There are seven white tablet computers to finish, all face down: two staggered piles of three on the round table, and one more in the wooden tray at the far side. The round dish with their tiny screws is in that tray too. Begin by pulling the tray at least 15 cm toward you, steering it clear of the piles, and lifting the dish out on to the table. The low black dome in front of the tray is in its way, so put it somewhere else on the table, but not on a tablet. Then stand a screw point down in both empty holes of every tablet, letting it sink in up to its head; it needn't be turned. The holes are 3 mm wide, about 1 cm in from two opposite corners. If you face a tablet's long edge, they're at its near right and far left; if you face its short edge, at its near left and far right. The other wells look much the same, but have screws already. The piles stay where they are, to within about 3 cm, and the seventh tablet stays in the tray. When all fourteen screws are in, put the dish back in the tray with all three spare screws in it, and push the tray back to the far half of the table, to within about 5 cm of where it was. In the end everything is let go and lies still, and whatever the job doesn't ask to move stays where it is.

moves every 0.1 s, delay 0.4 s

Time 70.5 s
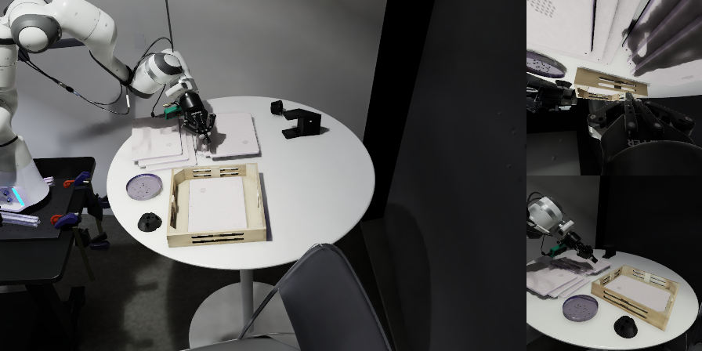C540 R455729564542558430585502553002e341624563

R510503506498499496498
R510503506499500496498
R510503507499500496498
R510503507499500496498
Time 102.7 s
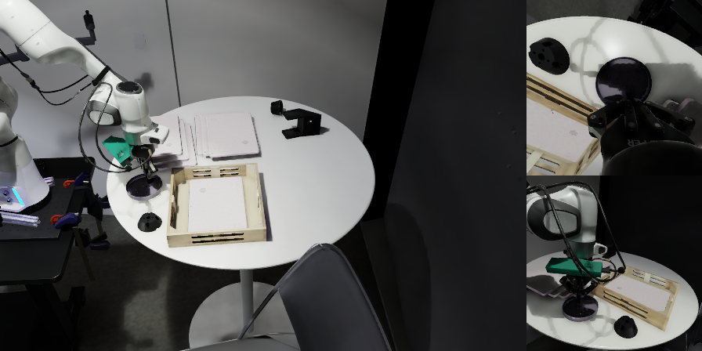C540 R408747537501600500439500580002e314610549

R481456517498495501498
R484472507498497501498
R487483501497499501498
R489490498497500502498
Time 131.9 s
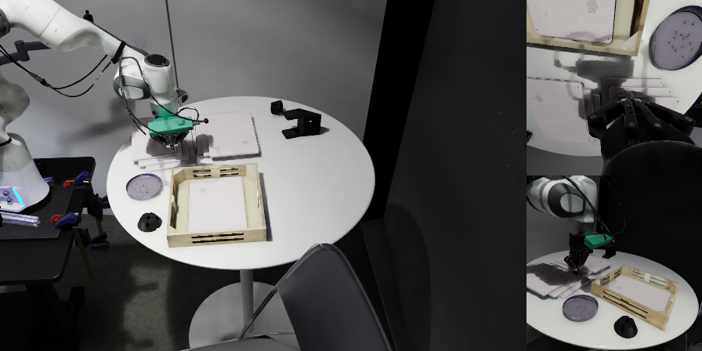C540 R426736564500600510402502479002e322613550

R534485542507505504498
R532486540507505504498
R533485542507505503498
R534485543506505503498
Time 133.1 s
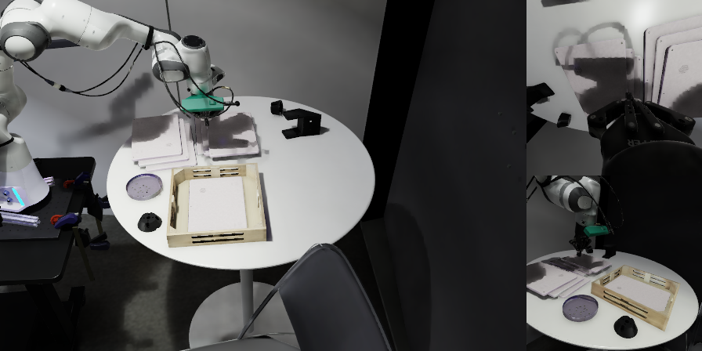C540 R453728595503597523400503498002e342623551

R534486539504504503498
R533486537504504503498
R534486538503504502498
R535487539503504502498
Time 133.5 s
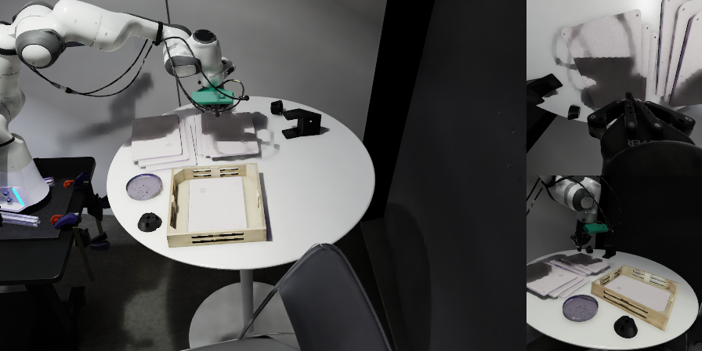C540 R461726605504596528400503504002e349629553

R533487537503504501498
R533487538502503501498
R531488535502503501498
R528488532502502501498
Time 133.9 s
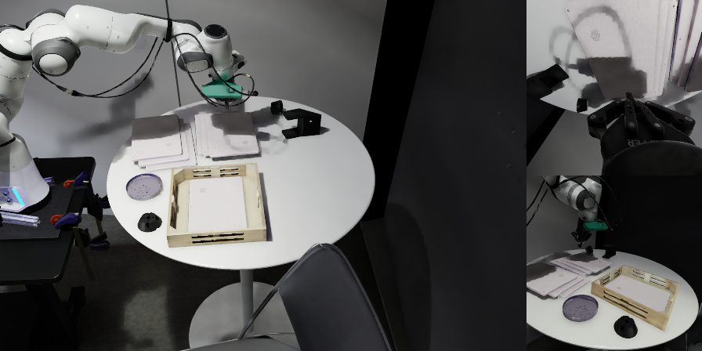C540 R470723615505595532401501510002e356636557

R524489529501502501498
R521491525
R517491521500500500498
R514492519e512536520
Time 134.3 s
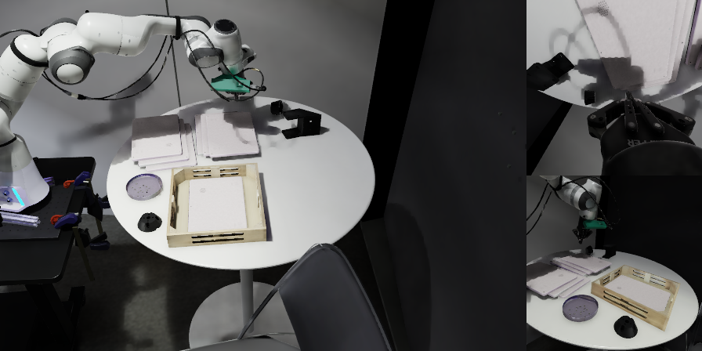C540 R479721625506593535401501516002e362645561

R510492517500499500498
R508492516
R505492514
R503494513499499500498e505522515
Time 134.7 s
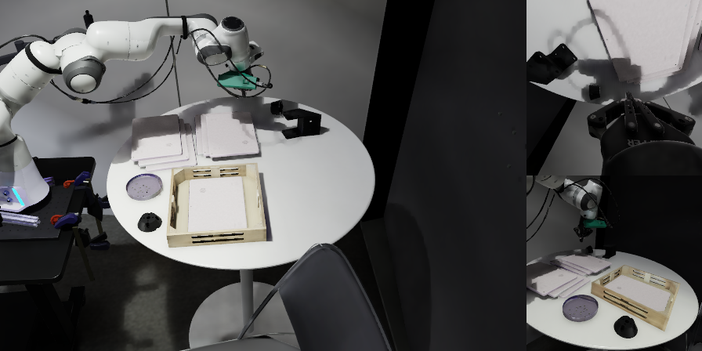C540 R484720630507593537402500519002e366654565

R501497512
R499498510
R497497509498498500498
R496495508498497500498
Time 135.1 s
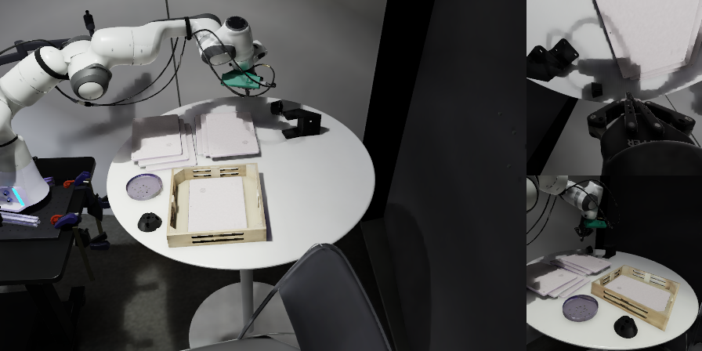C540 R487720632507592538402499521002e368661568

R496493507498497500498
R496491507498497499498
R495491507498497500498
R495492508498497500498
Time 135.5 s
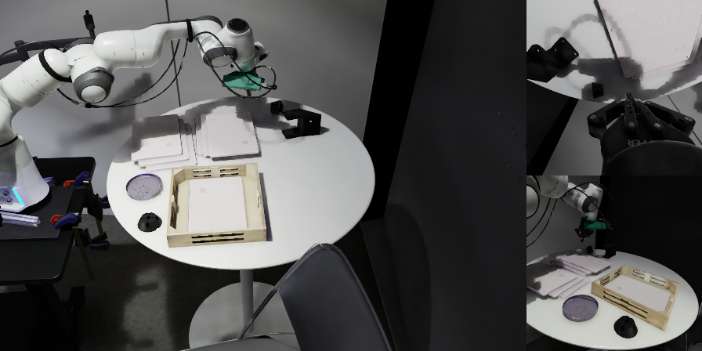C540 R488722633508592539402499522002e369664569

R495492507498497500498
R497495506
R499498503
hold
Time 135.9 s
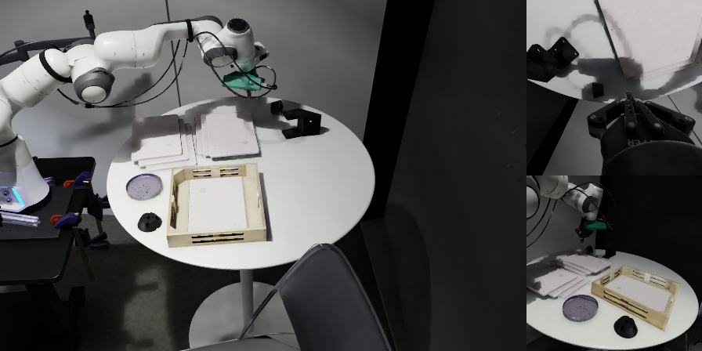C540 R488722634508592538402499521002e369664569

R501502497
R501502497
hold
hold
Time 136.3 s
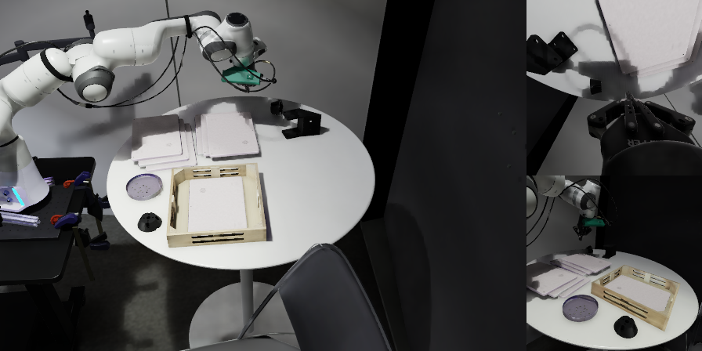C540 R487719636507593537402500519002e369665571

hold
hold
hold
hold
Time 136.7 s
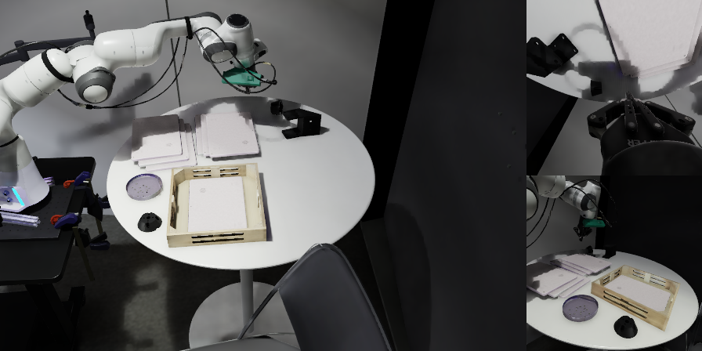C540 R488720635507593536402500520002e369666571

R499499501
R498499502
R498499502
R499499502
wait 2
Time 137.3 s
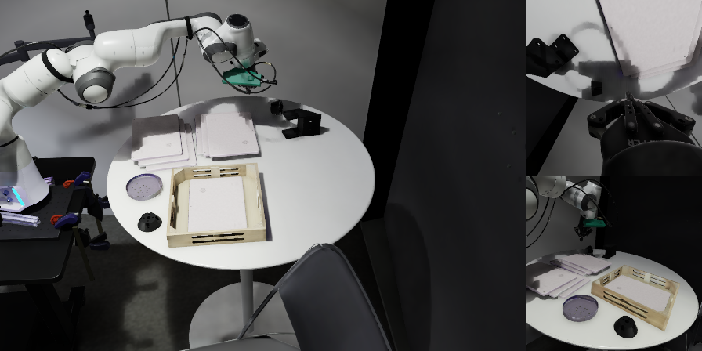C540 R488720635507593536402500519002e369666571

hold
hold
R499501499502500499498
R499502499505500499498
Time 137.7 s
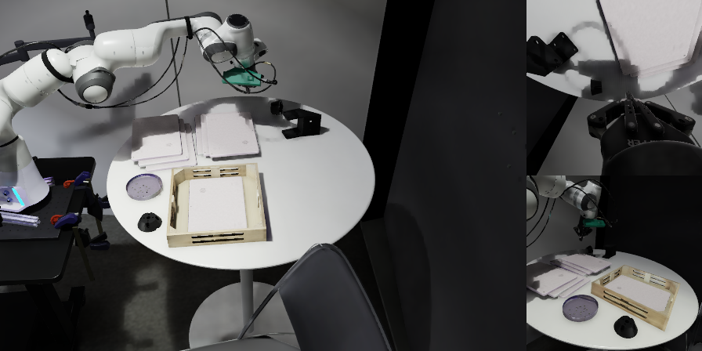C540 R488720635507593537402500519002e369665571

R500505498511500498498
R499507497515500497498
R497510495519501496498
R494512493521501495498
R491513493522500495498
R489514493522500495498
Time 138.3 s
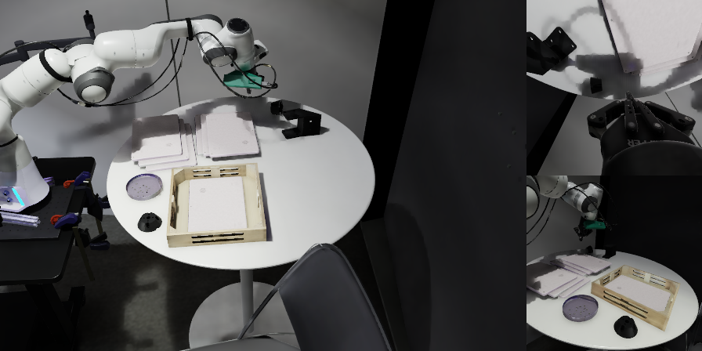C540 R489721636508589544402499519002e369663568

R489514495521500495498
R490513496520501495498
R492511498514501496498
R495511499510501497498
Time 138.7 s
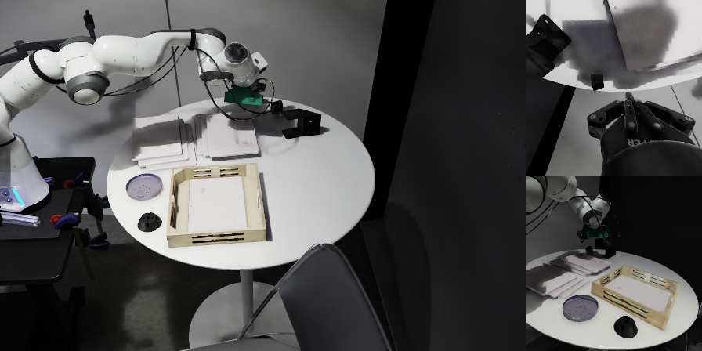C540 R490724635512575565402499519002e369658558

R497512501508501497498
R499510503507501497498
R500512502505501498498
R501513501502501499498
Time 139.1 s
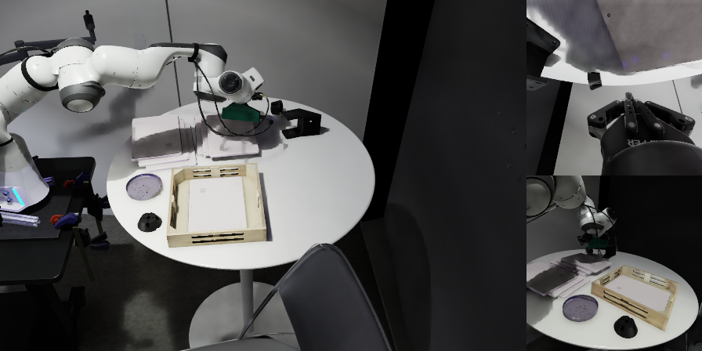C540 R488726634514560578402498519002e369657548

R502512501
R502510501
R502507501
R503506501
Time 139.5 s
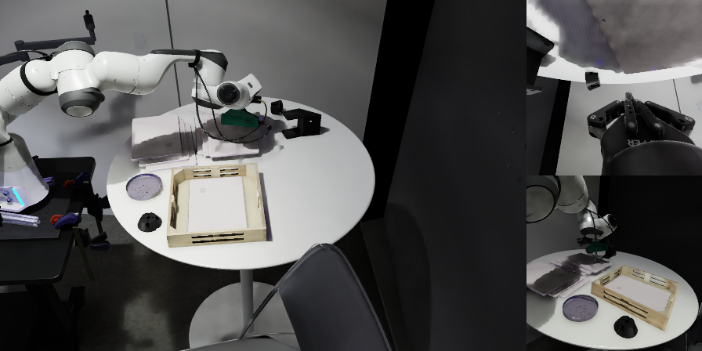C540 R487728634514555582402499518002e369658545

R503506501
R503506501
R502506501
R501505501
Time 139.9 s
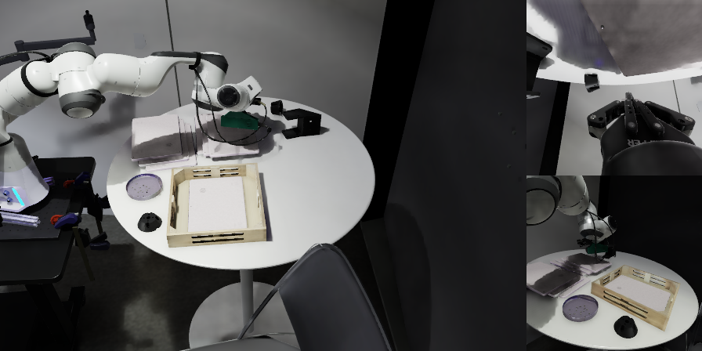C540 R487729634514554583402498518002e370659545

R500503501
hold
hold
hold
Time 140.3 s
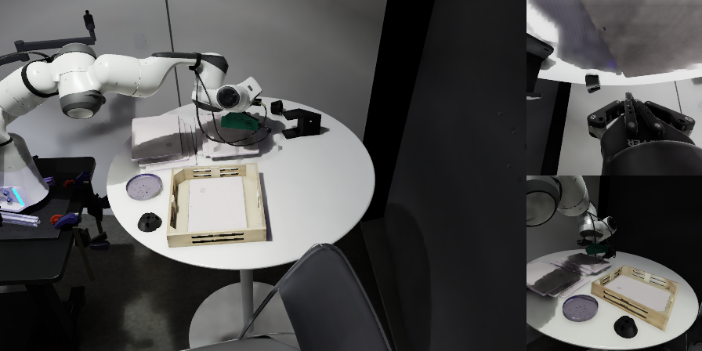C540 R488730634515554583402499519002e370659545

hold
R500504499
R500509499
R500514499
R500518499
R500515499
R500514499
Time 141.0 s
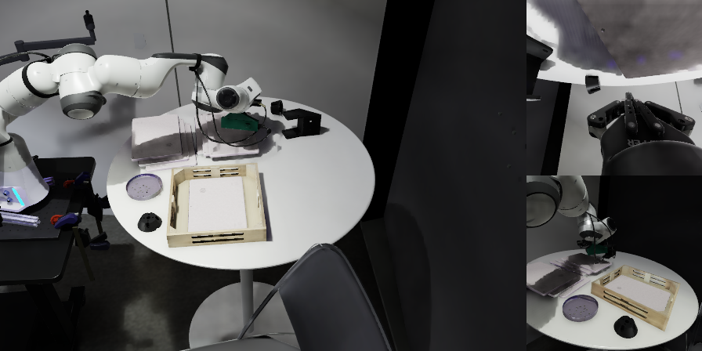C540 R488731634516554583402499519002e370660545

R501511500
R501511500
R501509500
R501506500
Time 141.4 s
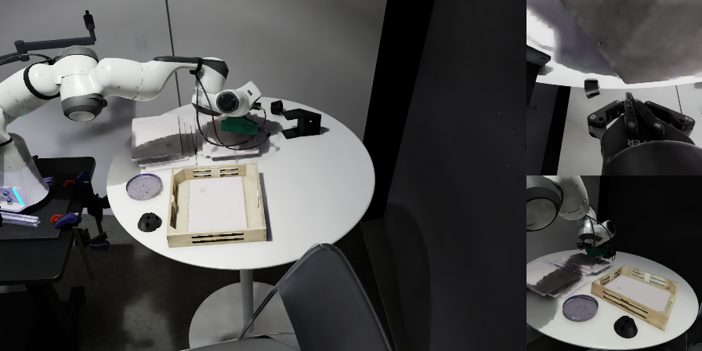C540 R487735634516554583402499519002e371661544

R502504500
R502502500
R502501500
R502501500
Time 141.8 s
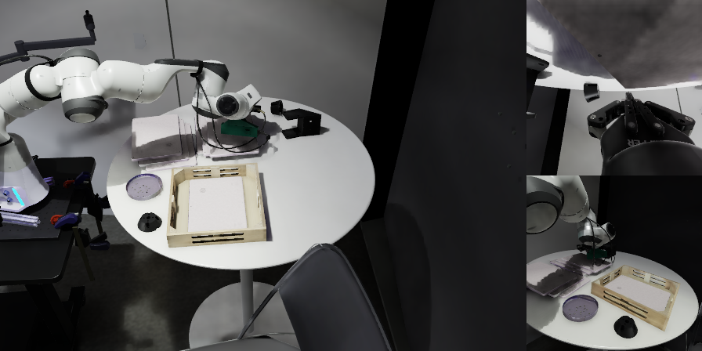C540 R487738634516554583402499519002e371663544

R502501500
R502502500
R502502500
R502502500
R502502499
R501502499
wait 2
R500501500
hold
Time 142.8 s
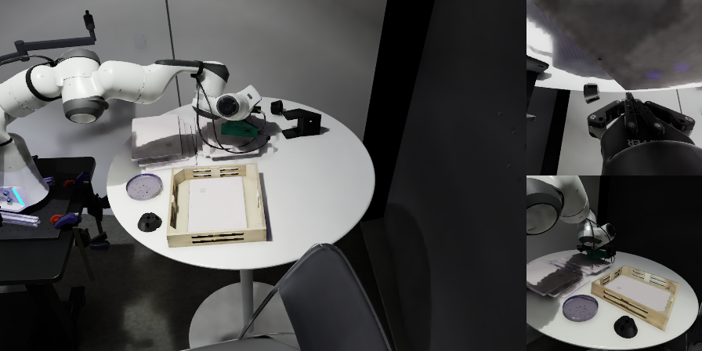C540 R487738634516555582402499519002e371663545

R500501500
hold
R500502500
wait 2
R500501499
hold
R500501499
hold
R499501499
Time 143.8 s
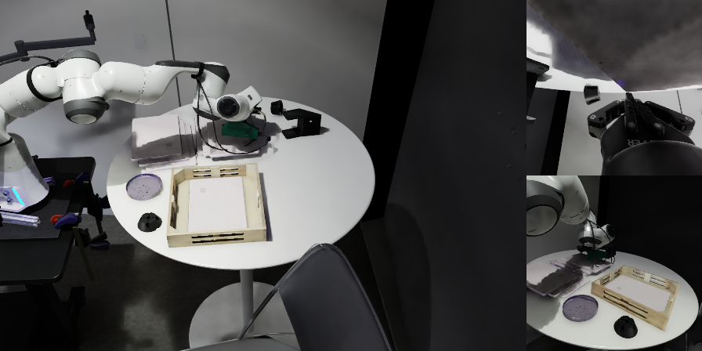C540 R488739634516555582402499519002e371664545

R499501499
R499501499
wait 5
R499501499501500500514
R499501499501500500505
hold
R500500500501500500495
R499500500
hold
